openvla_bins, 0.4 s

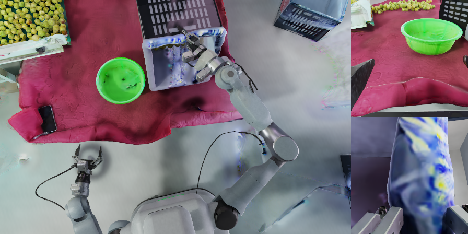R 13 -372 1110, -65 -74 19, 1 -25 -97, 14. L -419 137 1298, 6 -90 42, 100 7 1, 101. Camera 1843, 2 -16 -99

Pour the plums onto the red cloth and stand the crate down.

135 169 139 149 125 128 0 128 128 128 128 128 128 255
